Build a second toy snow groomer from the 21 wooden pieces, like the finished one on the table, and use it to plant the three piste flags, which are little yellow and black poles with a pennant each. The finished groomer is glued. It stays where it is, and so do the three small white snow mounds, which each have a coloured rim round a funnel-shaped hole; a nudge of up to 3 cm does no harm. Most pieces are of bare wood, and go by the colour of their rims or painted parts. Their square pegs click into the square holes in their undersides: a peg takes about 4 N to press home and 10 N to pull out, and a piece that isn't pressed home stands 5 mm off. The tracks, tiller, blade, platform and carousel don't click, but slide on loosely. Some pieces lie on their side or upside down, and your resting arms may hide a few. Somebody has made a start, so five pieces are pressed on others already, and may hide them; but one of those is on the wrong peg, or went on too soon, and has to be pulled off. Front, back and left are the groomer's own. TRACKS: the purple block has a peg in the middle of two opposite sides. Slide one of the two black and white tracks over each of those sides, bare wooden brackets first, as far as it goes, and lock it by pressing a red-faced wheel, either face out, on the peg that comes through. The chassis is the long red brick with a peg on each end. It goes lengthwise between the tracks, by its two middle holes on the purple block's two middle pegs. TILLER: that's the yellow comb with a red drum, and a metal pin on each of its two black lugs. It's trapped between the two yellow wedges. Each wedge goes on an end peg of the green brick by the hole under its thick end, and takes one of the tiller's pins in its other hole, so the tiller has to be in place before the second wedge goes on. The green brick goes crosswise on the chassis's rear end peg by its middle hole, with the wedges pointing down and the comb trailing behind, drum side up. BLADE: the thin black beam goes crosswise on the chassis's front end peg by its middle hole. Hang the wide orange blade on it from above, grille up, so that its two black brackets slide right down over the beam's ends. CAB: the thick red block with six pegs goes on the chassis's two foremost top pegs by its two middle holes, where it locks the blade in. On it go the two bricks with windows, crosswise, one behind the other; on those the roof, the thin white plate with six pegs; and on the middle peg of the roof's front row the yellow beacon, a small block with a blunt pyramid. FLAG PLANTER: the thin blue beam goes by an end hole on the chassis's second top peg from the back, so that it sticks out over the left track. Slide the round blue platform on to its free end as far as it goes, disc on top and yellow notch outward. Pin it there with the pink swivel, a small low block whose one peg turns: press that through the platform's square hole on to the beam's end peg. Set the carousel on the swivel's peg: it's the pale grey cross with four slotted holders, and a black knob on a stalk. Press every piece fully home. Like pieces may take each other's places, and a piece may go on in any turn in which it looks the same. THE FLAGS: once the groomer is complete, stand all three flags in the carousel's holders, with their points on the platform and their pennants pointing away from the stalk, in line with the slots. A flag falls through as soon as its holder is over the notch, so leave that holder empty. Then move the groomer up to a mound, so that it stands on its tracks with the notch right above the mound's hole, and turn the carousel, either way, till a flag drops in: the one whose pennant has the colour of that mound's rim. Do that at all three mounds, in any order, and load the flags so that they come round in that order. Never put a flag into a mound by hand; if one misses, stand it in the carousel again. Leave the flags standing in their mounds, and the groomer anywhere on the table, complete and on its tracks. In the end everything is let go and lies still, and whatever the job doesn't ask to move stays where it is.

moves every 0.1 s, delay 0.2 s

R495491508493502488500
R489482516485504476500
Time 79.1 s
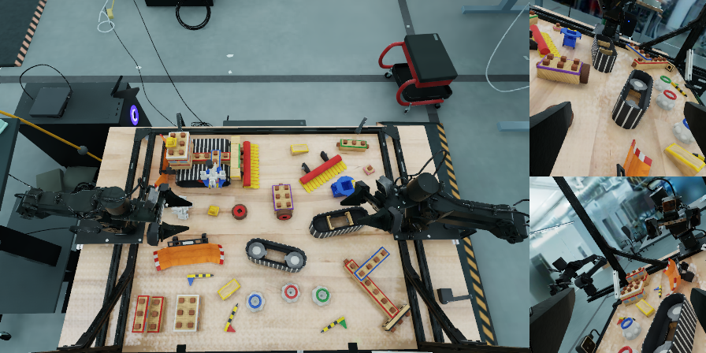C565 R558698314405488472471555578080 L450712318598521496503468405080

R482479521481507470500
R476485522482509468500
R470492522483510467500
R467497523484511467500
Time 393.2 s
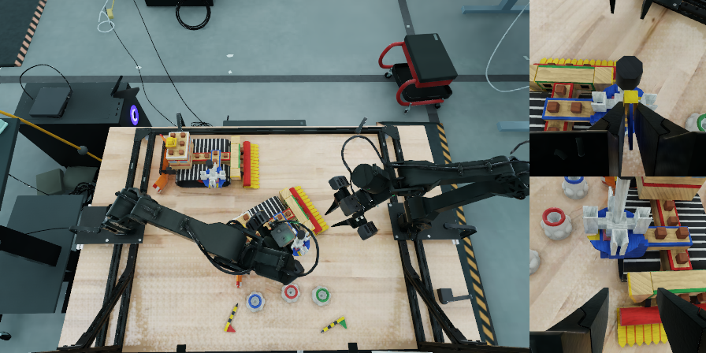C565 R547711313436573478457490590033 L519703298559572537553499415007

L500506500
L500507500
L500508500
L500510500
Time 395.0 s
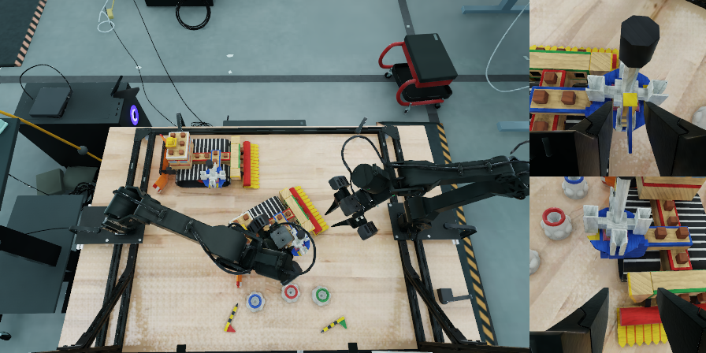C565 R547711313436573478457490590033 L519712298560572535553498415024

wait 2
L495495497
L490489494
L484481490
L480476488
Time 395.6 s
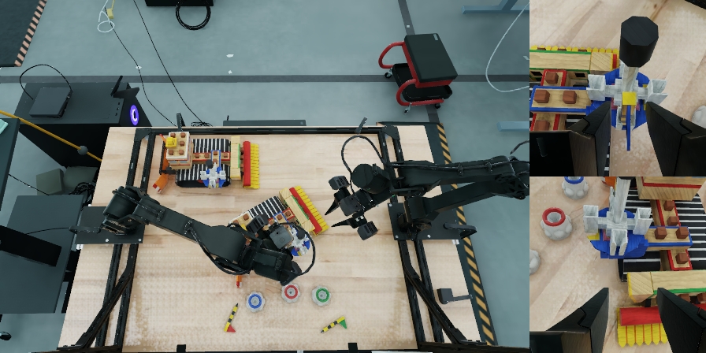C565 R547711313436573478457490590033 L518711297560572535552498415025

L487484493
L496495498
hold
hold
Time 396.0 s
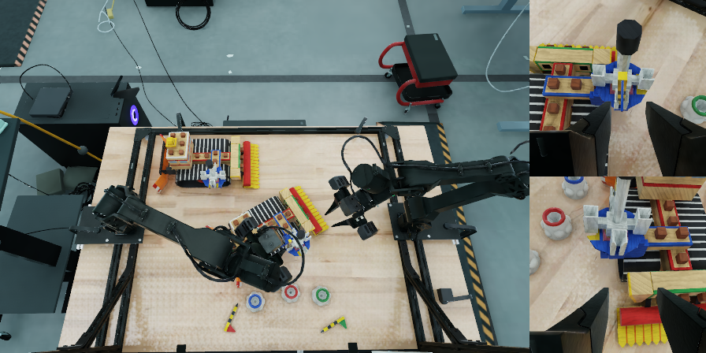C565 R547711313436573478457490590033 L512704294560572535553497415025

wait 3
L495501491505510507500
L490501484510520514500
L488507480513527518500
L489513480513529518500
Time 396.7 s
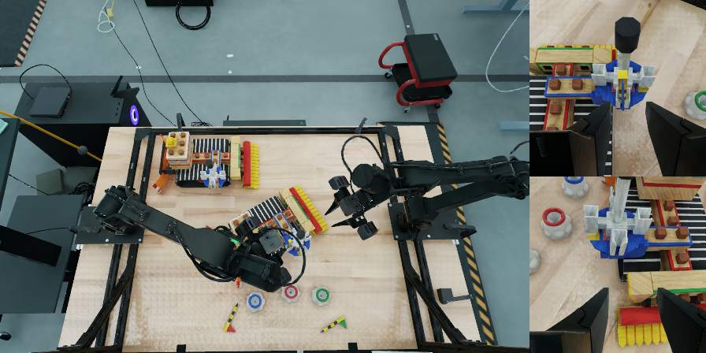C565 R547711313436573478457490590033 L511704291558575532541507409025

L489517481513529517500
L489518481512530517500
L489517481511531516500
L488518482511532516500
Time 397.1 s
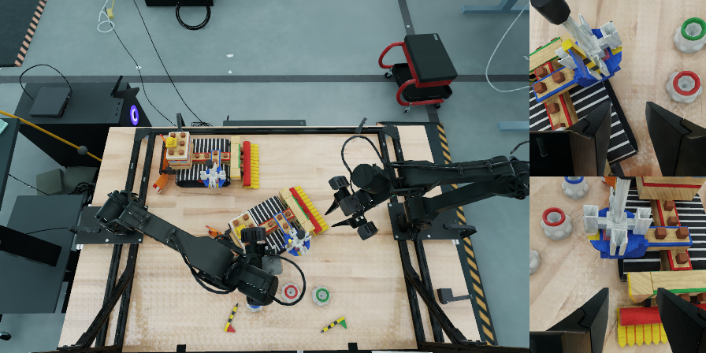C565 R547711313436573478457490590033 L506710283550583524498529404025

L487517482511532516500
L486516482510532515500
L485516482508533514500
L484516482508533514500
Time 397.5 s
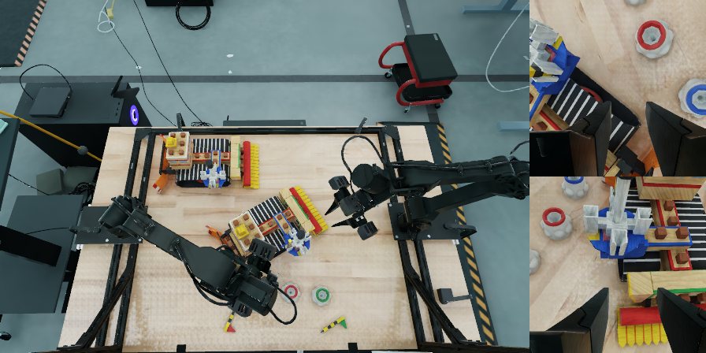C565 R547711313436573478457490590033 L501716277541590517456536418025

L484516483507533514500
L484516483507534514500
L483515484505534513500
L482515484504535513500
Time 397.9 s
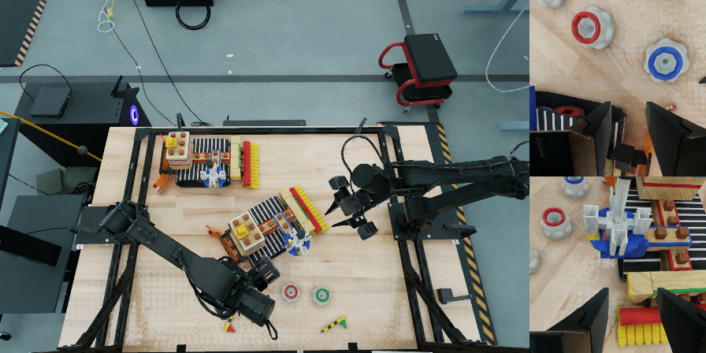C565 R547711313436573478457490590033 L495723270529595510418530451025

L481515484503535512500
L481515483502535512500
L481516484501535511500
L480517484500535511500
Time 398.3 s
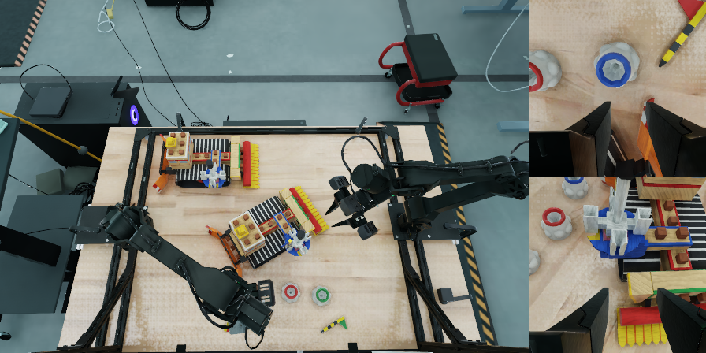C565 R547711313436573478457490590033 L488728264515599504401515496025

L484519488500528509500
L487520491500521507500
L493512495500510504500
L498504498499503501500
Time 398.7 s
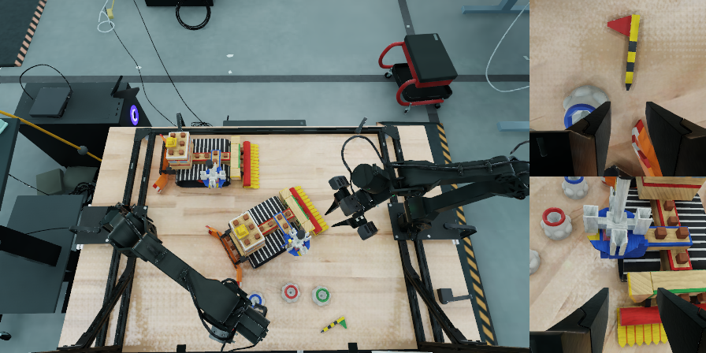C565 R547711313436573478457490590033 L480735259502600501408501539025

hold
hold
hold
hold
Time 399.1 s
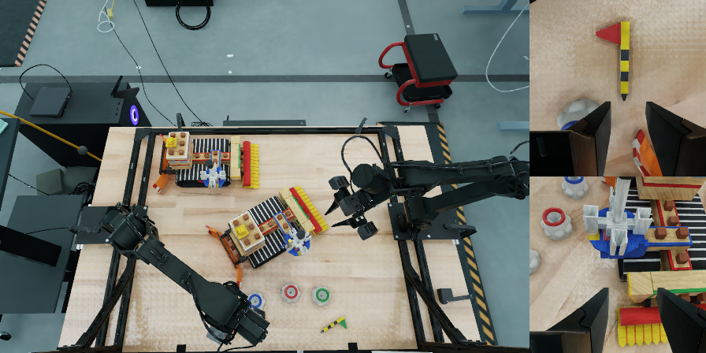C565 R547711313436573478457490590033 L479738258500600500410500544025

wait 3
L500511500
L500522500
L499528500
L499527499
L499523499
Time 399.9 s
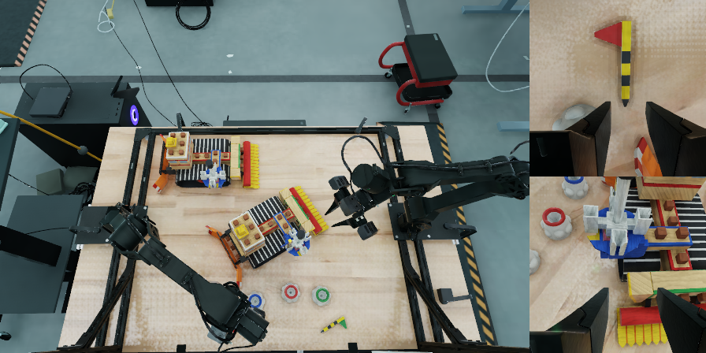C565 R547711313436573478457490590033 L479743258500600500410500544025

L500520499
L500515500
L500512499
L499506500
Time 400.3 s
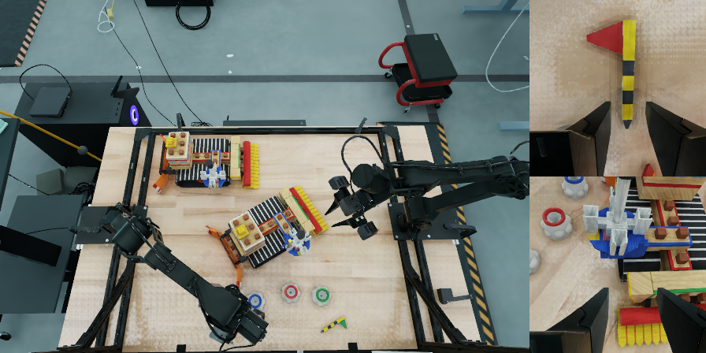C565 R547711313436573478457490590033 L479752258500600500410500544025

L499502500
L500501500501499500475
L500500500500499500475
L499500500500500500486
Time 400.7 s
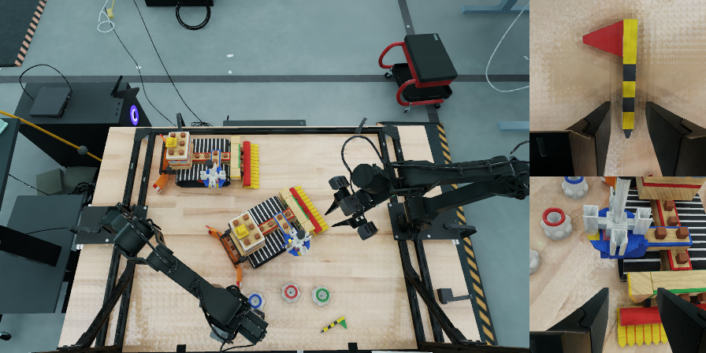C565 R547711313436573478457490590033 L479753258500600500410500543014

L499501500500501500494
L500500500500500500494
L500500500500500500494
hold
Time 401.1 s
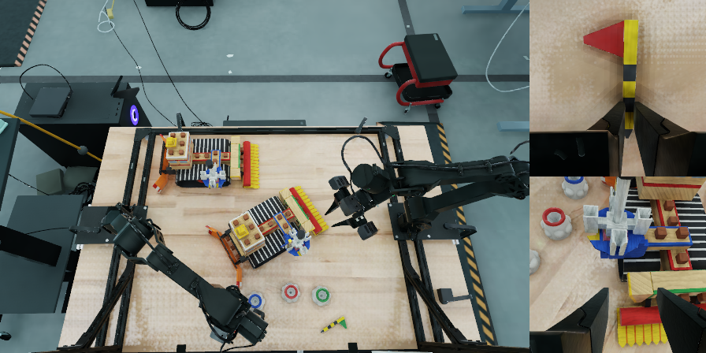C565 R547711313436573478457490590033 L479753258500600500410500543007

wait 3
R501485503499503503495 L500493500
R503469506499507506495 L500486500
R504453512495516514500 L502476501500498499493
R505447516492522520500 L505470502499496498493
R506450516489522521500 L514461507495489493493
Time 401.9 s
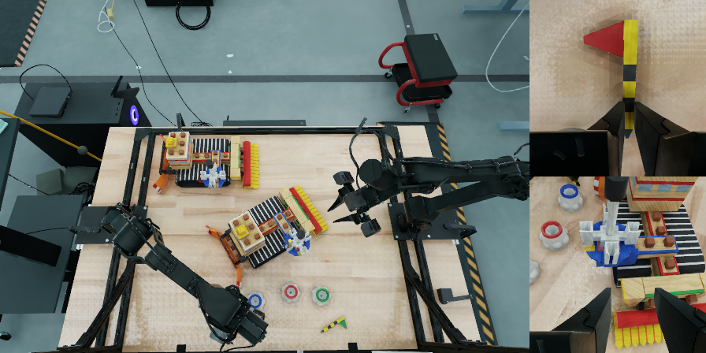C565 R548703315430569481464489593029 L479750257500600500410500543007

R506456514488519520500 L522455510492483490493
R499471510490513515500 L528451517490477486493
R491482507493509511500 L531449520488473484493
R492493504497505505500 L531454524486471482493
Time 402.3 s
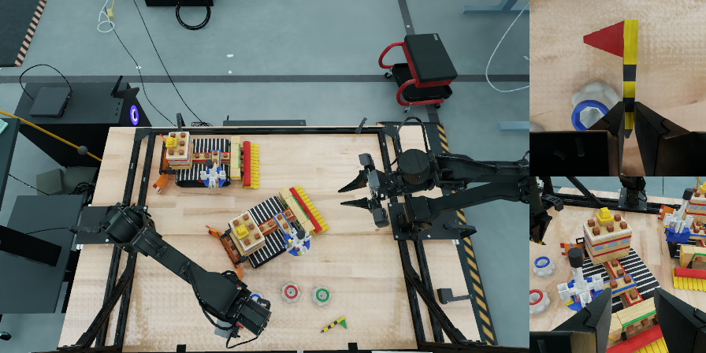C565 R550684320411545496494497600029 L485734260510599493404512526007

R497498501 L530458525484471482493
L528464528483471482493
L527466529482472483493
L525471531481473483493
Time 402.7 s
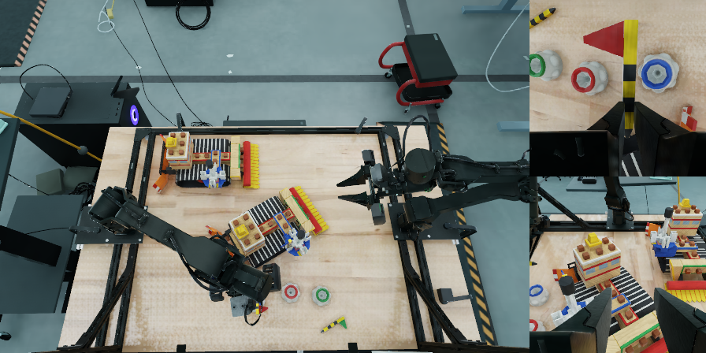C565 R548681322408538500501501600029 L499715271542589483410538478007

L524474531481473482493
L521479533480474482493
L519481534478475482493
L516484537477477481493
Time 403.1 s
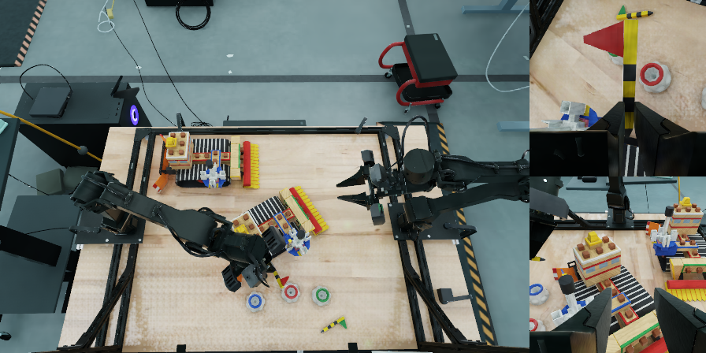C565 R548681322408538500500501600029 L509705283568571484438546437007

L514486538477478481493
L512489541476479480493
L510491543476480480493
L513491546476483479493
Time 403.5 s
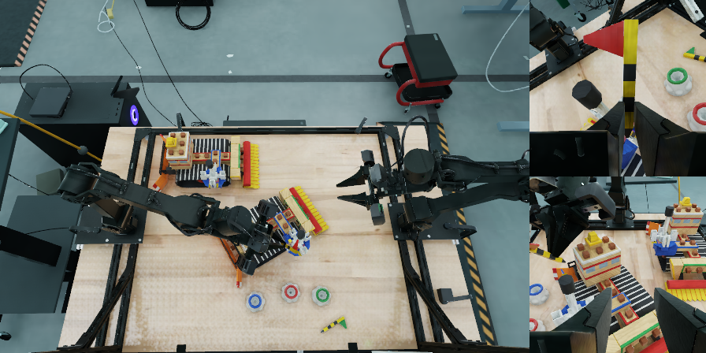C565 R548681322408538500500501600029 L516699298588546489473532409007

L517490549476484478493
L524490542483489484493
L528491531490494490493
L527489520496498495493
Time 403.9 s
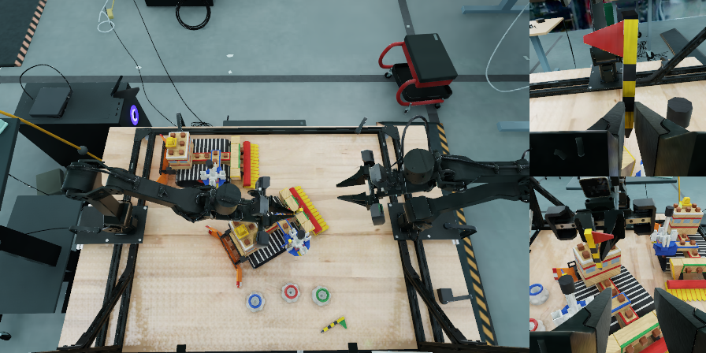C565 R548681322408538500500501600029 L522696315598521500499507400007

L523492513
L512496506
L504498502
hold
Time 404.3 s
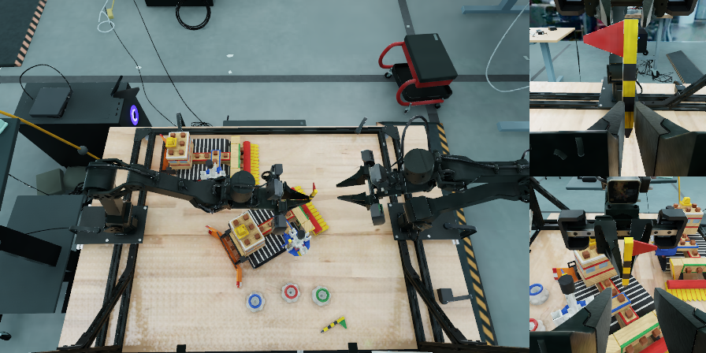C565 R548681322408538500500501600029 L532693322599515503502501400007

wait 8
R490504501
R480508501500499501500
R476510501
R477510500
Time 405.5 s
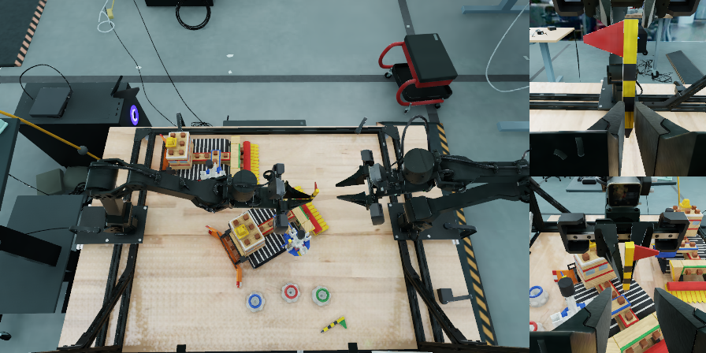C565 R545682322407536500500501600029 L532693322599515502502500400007

R481509499
R484506499
R488505499
R491504500
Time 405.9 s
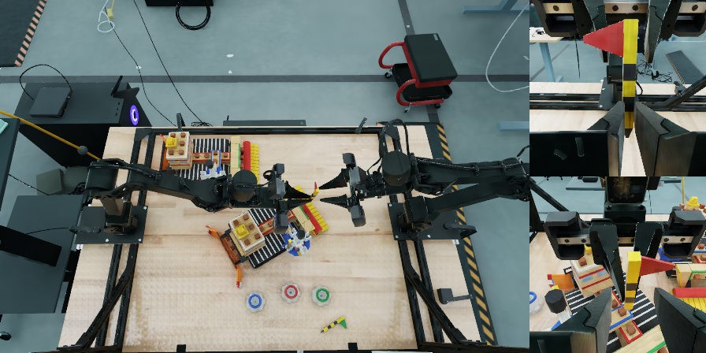C565 R537686322408538499499501600029 L532693322599515502502500400007

R495502500
hold
R500500500500500500471
R500499499500500500471
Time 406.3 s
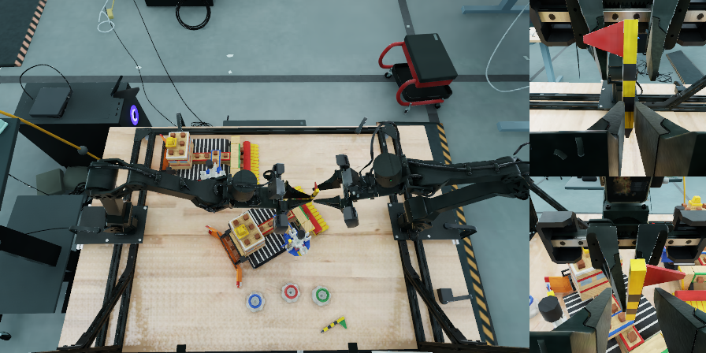C565 R534687322408538499500501600029 L532693322599515502502501400007

R500500499500499500483
R500500500500499500494
R500500501500500500494
R500500500500500500494
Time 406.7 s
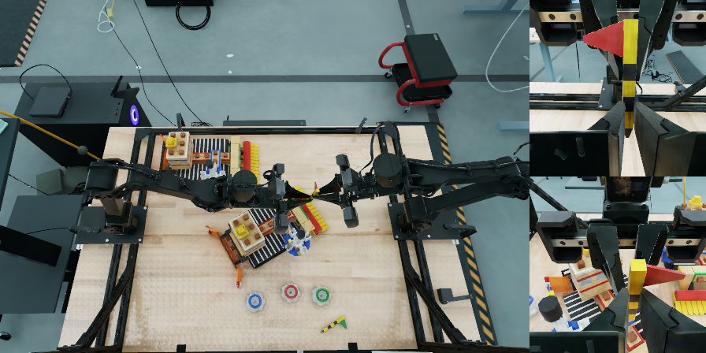C565 R534687322408538499499501600007 L532693323599515502502501400007

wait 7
L500500500500500499519
L500500500500500499520
L500501500500500500516
hold
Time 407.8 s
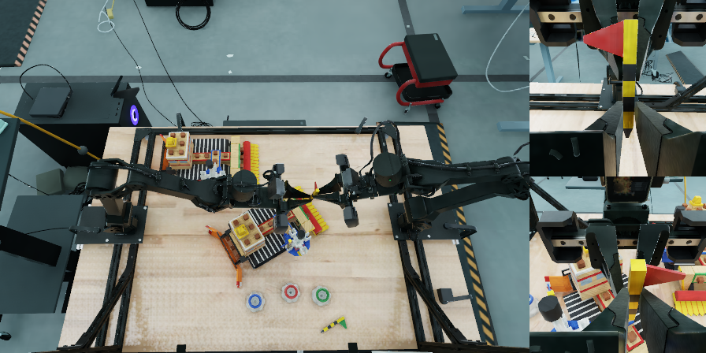C565 R534687322408538499499501600007 L532693322599514502502500400023

hold
hold
hold
L492499499
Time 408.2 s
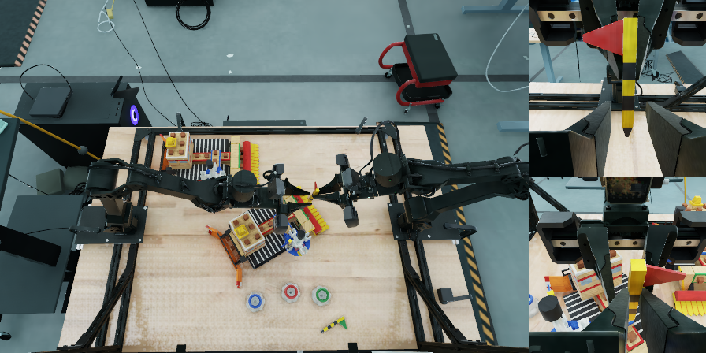C565 R534687322408538499499501600007 L532693322599515502502500400025

L484498499
L474498500
L467496499
L478498499
L493500500
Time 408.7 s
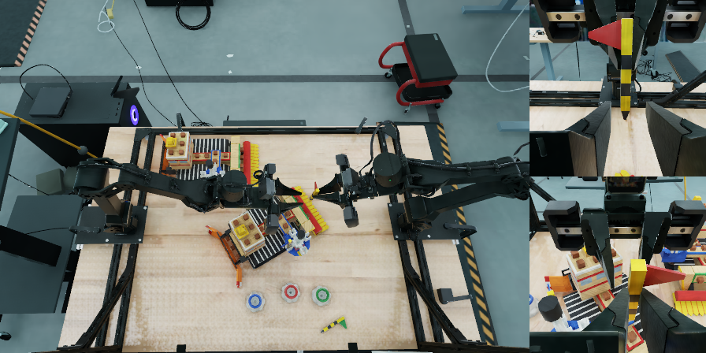C565 R534687322408538499499501600007 L525692322599515502502500400025

hold
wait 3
L489495499
L477490499
R496502491502493497494 L464496499
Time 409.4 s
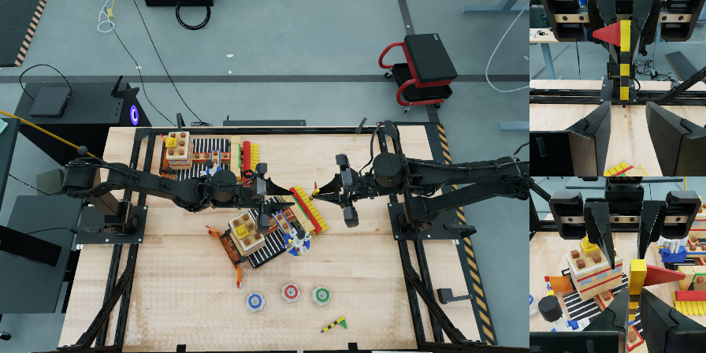C565 R534687322408538499499501600007 L520692322599515502502500400025

R491503482503486493494 L458504499
R483516474504479490494 L461508500
R477528470503476489494 L466507500
R479532474502478491494 L473504500
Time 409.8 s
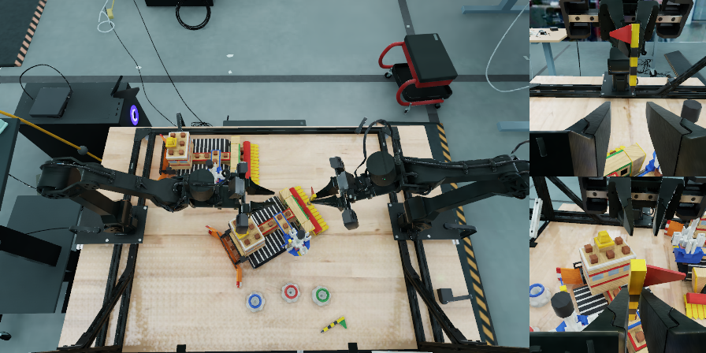C565 R531689318411544488486499599007 L507691322599515502502500400025

R484528479501482493494 L478503500
R491524487500489496494 L488501500
R495522493500493498494 L496500500
R498513497500497499494
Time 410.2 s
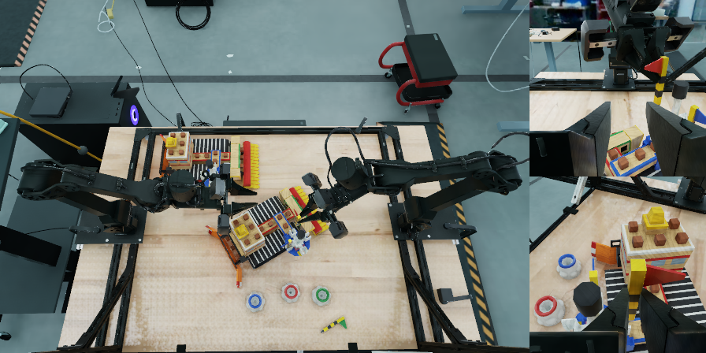C565 R524701309423554466460500592007 L497692322599514502502500400025

R499504499
hold
hold
hold
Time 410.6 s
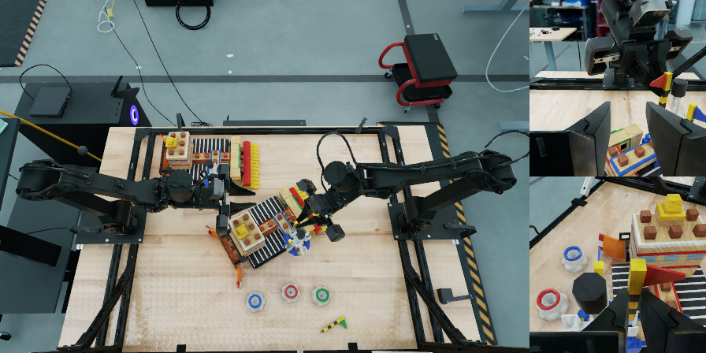C565 R523705307425555463456501590007 L496692322599514502502500400025

hold
R500503500
R500506501
R500508501
R500506501
R500507500
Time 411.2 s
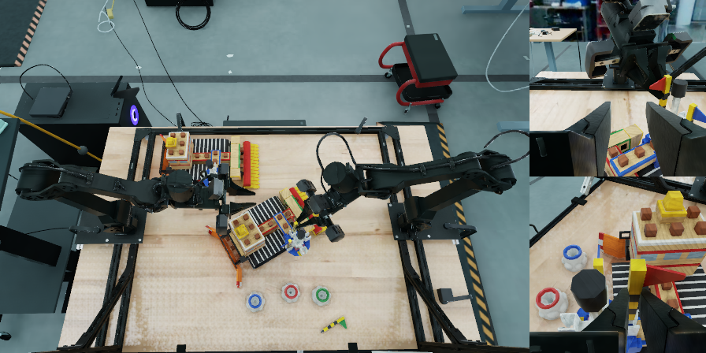C565 R523706307426556463456501590007 L496692322599514502502500400025

R500510500
R500514500
R500515500
R500515500
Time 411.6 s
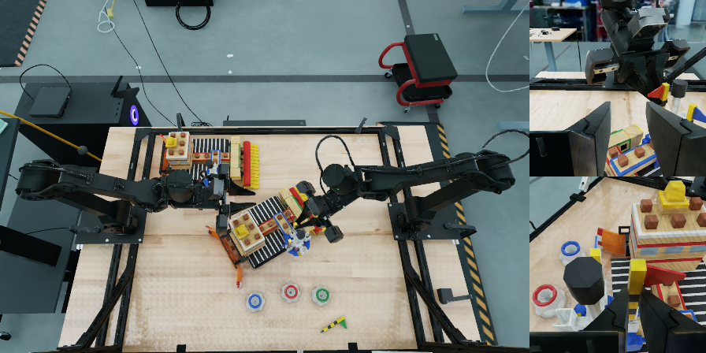C565 R523709308426556463456501590007 L496692322599514502502500400025

R500516501
R501510500
R501504500
hold
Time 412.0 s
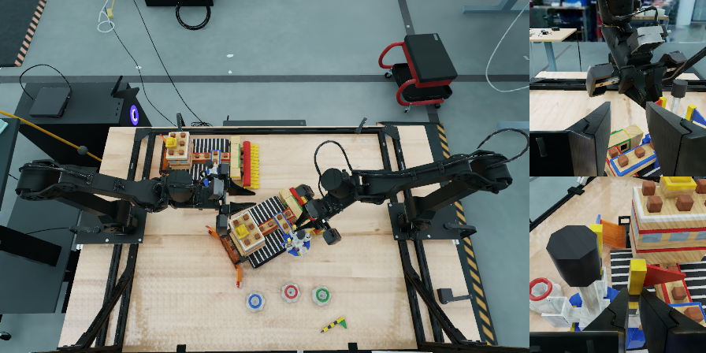C565 R523715308425555463456501590007 L496692322599514502502500400025

R500502500
R500502500
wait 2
R501501500500500500520
R501501500500500500520
R500501500500500500516
hold
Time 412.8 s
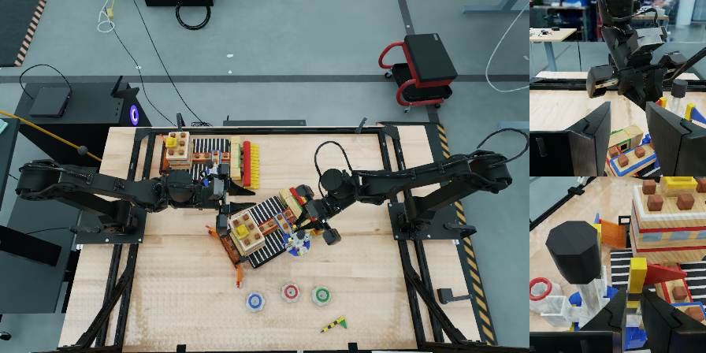C565 R523715308425555463456501590017 L496692322599514502502500400025

hold
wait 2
R506496503
R512492506
R520486511
